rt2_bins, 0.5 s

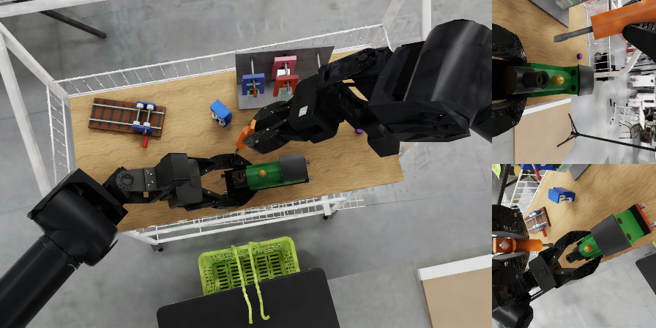R 420 -86 244, 10 67 -74, -86 43 28, 19. L 377 -80 96, -6 -89 -45, -100 9 -3, 48. Camera 205 -27 979, 23 -6 -97, -24 -97 0

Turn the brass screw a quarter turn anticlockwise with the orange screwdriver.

0 112 131 128 72 107 157 255 133 124 114 142 137 82 241
